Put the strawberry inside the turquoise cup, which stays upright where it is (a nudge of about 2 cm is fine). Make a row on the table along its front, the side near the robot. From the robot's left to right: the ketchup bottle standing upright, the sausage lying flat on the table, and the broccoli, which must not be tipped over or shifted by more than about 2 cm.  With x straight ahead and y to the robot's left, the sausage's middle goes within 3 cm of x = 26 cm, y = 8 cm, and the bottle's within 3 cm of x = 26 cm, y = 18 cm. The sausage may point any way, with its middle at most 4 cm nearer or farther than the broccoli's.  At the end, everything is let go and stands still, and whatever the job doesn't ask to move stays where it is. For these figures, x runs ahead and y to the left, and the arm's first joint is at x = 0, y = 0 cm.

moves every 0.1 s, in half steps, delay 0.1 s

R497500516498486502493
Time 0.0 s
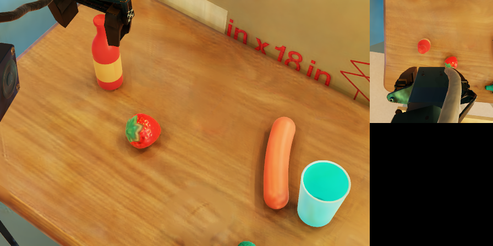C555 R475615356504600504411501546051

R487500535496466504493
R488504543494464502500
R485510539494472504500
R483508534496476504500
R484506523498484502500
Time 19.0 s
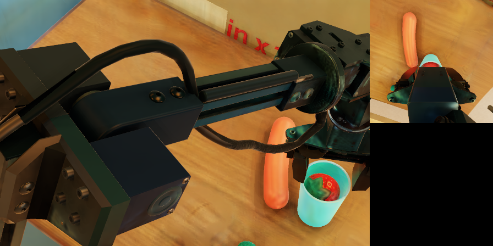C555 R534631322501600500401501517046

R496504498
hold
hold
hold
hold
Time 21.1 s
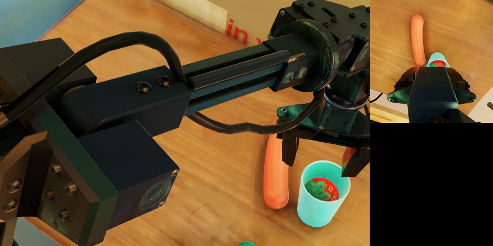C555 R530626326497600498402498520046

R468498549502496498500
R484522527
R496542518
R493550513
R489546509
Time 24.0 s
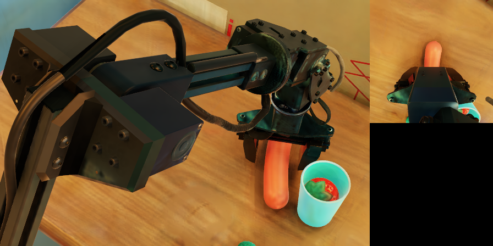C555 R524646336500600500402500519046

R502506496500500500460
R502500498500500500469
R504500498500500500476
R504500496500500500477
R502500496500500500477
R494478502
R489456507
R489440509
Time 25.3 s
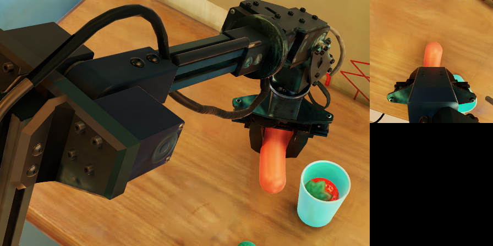C555 R522638335498600498402499519024

R501490506
R501490508
R501492506
R502496502
R502496500
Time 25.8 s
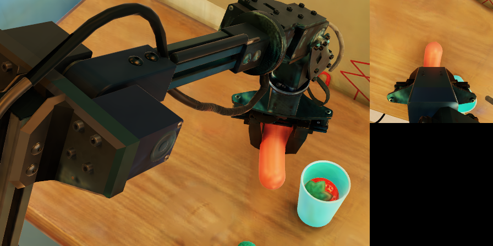C555 R522637336499600499402499519024

hold
hold
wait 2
R482504498
R461508493
R439512491
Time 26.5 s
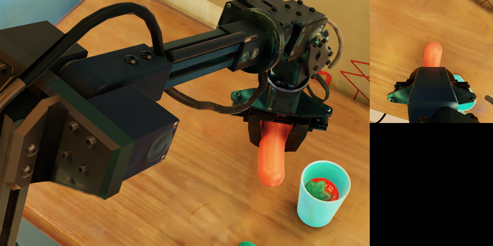C555 R521636336499600499402499520024

R425514490
R423512490
R425512490
R425514490
R423514488
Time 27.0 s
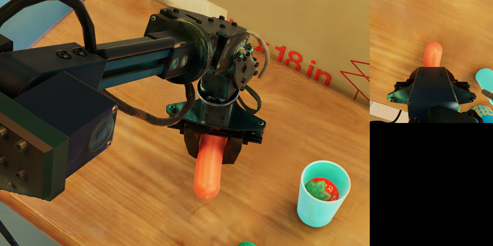C555 R504639334499600499402499521024

R447510492
R449512492
R445514491
R441516487
R451512492
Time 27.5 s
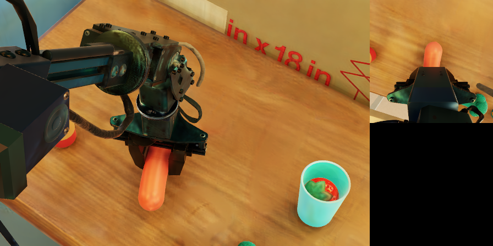C555 R491642332499600499402500521024

R471508492
R477512494
R481516494
R481518492
R483518491
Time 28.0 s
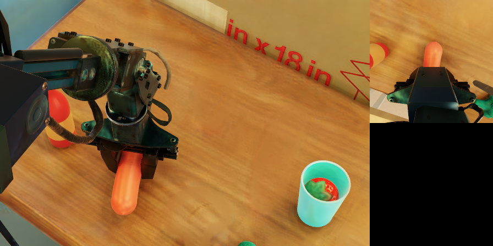C555 R485644332500600500402500520024

R485516491
R489518493
R493522493
R495522492
R495518490496500502515
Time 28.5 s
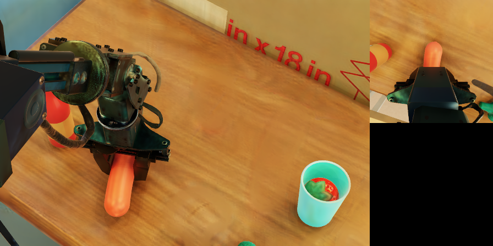C555 R483646332501600502402500519024

R495512490496500502515
R495510492496500500511
R495510492
R497510492
R498508494
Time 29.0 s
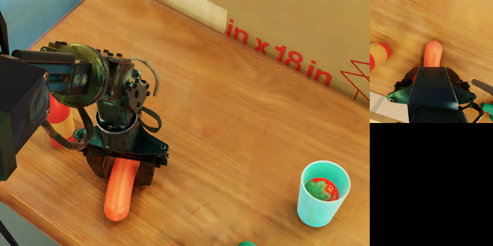C555 R482647332500600501402500519037

R498504496
hold
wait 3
R500484502
R502470502
R513444515
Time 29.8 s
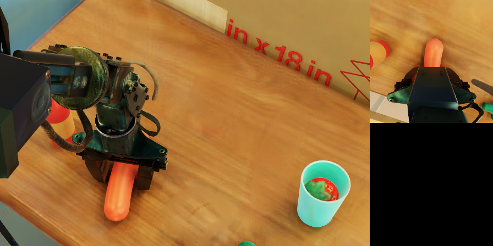C555 R482647331500600498402500519037

R522422528
R532426543510500497500
R534444543508500499500
R522468526
R513486513
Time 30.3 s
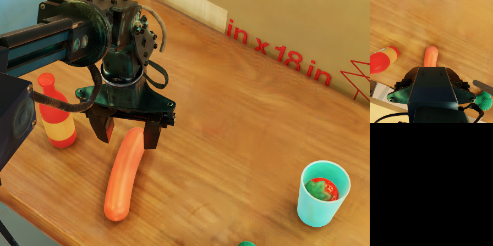C555 R485635337500600498401500517037

R508492501
R508492501
R508492501
R508492501
R506496503
R504496502
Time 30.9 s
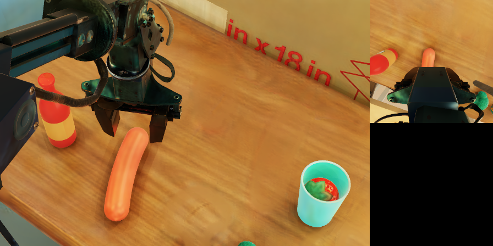C555 R486634337500600499402500517037

hold
hold
hold
hold
hold
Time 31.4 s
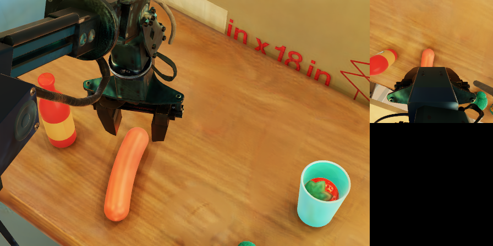C555 R486634337500600499402500518037

hold
hold
hold
hold
hold
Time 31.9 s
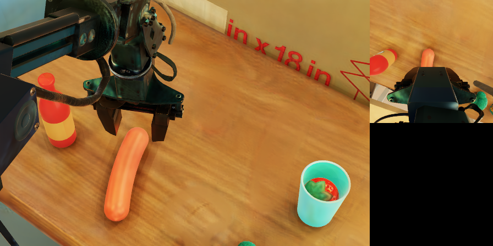C555 R486633337500600499402500517037

hold
hold
hold
hold
hold
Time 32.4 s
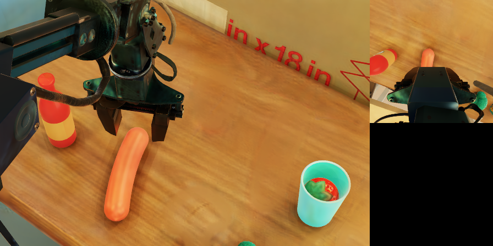C555 R486633337500600499402500517037

done
